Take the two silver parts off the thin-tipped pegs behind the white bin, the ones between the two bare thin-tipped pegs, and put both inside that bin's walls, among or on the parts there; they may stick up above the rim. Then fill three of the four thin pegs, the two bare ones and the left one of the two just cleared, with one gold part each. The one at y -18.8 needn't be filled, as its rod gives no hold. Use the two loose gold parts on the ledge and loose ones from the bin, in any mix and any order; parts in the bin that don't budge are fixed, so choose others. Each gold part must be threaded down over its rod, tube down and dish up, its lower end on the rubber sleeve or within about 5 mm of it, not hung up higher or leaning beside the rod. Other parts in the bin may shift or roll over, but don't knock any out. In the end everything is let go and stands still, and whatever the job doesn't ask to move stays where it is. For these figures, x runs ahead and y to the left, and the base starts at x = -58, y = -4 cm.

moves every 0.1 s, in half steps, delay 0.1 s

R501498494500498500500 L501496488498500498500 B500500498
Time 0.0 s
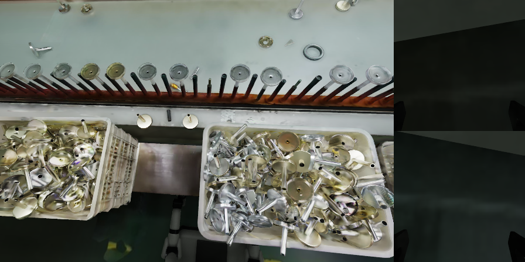C573 R581843252517566573598478497089e563789135 L442840266494565576597520490089e442788147

R499498490498496500500 L502498474
R500494478496490496500 L500492452493498493500
R501498464492488497500 L497500424487498491500
R499504466492490499500 L494502436489498493500
R497504468492488499500 L498502438491498493500
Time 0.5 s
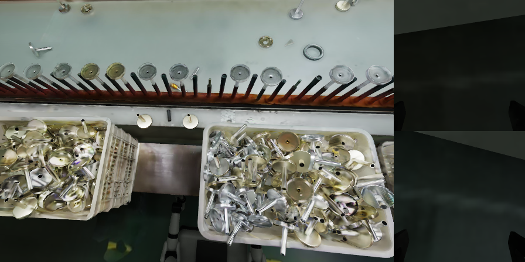C573 R584841248516567573597474502089e567788131 L443836259497567574598516490089e441791140

R495500464492486499500 L500496428489498491500
R500498460492486497500 L501492418489498489500
R498504472494492501500 L497504446491500495500e506510457
R497504470494490501500 L501504446491500495500
R497498466494486499500 L502494434489498491500
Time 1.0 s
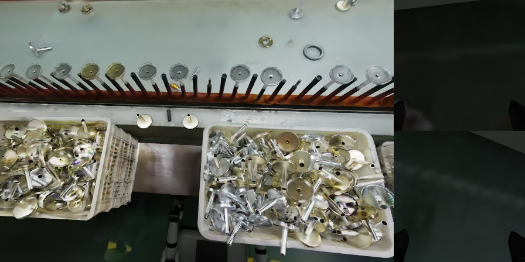C573 R585840241512570570595471513089e574787125 L443833244500572570599510490089e440793129

R502496460491486495500 L506484427491498489500
R506492453489484493500 L508482427489500491500
R504482451489480493500 L510472431489500491500
R505482461493484493500 L507472447491500493500
R504476455491480489500 L510458455494500497500
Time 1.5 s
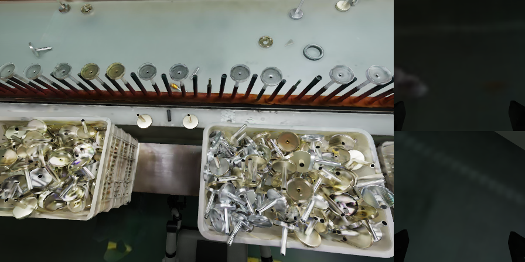C573 R585836232506573568590466528089e582782117 L444826229504576565600502491089e440794119

R499468444489472485500 L516442452492500499500
R505456439488468479500 L517426460492502497500
R502478460493482487500 L501454468492500503500e441440491
R498474456491480489500 L498444480492504501500
R497474472495486492500 L507460483498502500500
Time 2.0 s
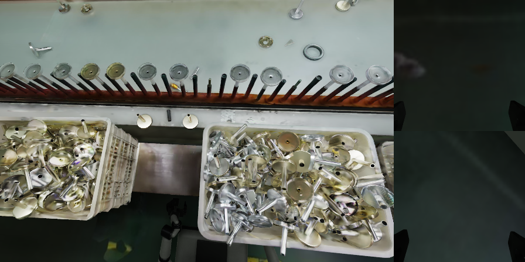C573 R586829222503577563578458547089e593769109 L447814220507579561600499490089e432788117

R501484484495492494500 L503474484500498504500
R502470476495486490500 L504464482494502501500
R500470478497488492500 L508468479494500499500
R501478488500494496500 L501472486500496504500
R502472474495488492500 L505460486496500498500
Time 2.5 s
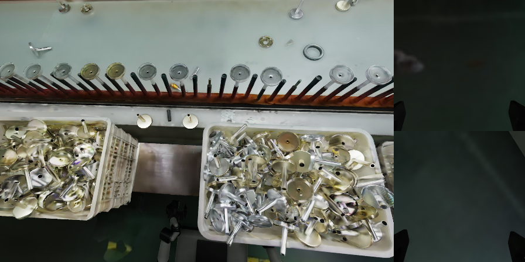C573 R587825216502579561569455557089e595755107 L448806218506580560599500490089e431776114

R498472478497488492500 L510468477494502499500
R499480488497492494500 L503472484500498502500
R500470476495488490500 L505460486496502498500
R500470478497488492500 L508470475494500499500
R497478490500492496500 L502474482500498504500
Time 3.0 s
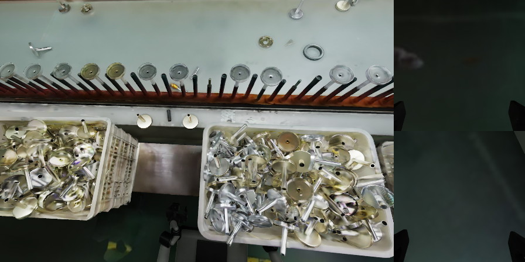C573 R587820212501581559560453564089e596743106 L450800214507581558599499490089e432765110

R502472474495488490500 L507462485496502498500
R498470478497488492500 L508470475494500499500
R497478490500492496500 L505472484500498502500
R500472474497488492500 L507460487496502498500
R498472478497488492500 L508468475494500501500
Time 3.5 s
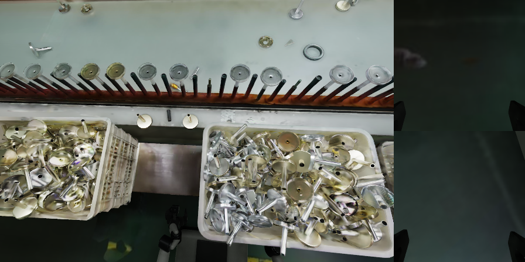C573 R587817207501583556552451570089e596731106 L451793211506582557600499490089e432754108

R499478488499492494500 L502474482
R498470476497488490500 L507462485496502498500
R498472480497488492500 L510468477496500498500
R499480488498494496500 L504472482500498502500
R497472472495486492500 L506464481496500498500
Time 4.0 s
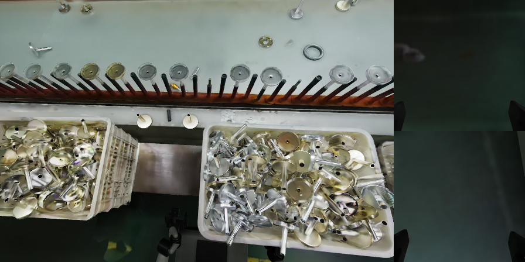C573 R588812203501584554541450576089e597720106 L452786208506583556599499490089e432743105

R494472478497486492500 L508468477496500500500
R499480490499494494500 L504472482
R496472474497488492500 L507464483496502498500
R494472478497486494500 L508468477496500500500
R501480490498492496500 L505472484
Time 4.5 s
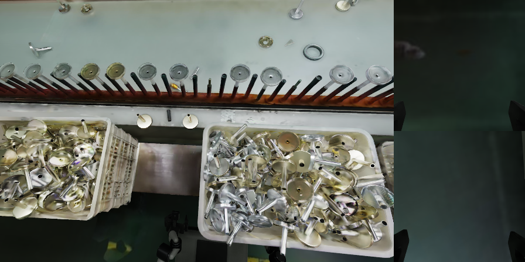C573 R588808198501585552530450581089e596711106 L453779205506584555599499490089e433733102

R498472474495488492500 L508466481494502497500
R492472479497488492500 L508466479496500498500
R497480488500494496500 L502472482500498504500
R496472474495488492500 L506466481496500498500
R492474479497486492500 L510466477496498498500
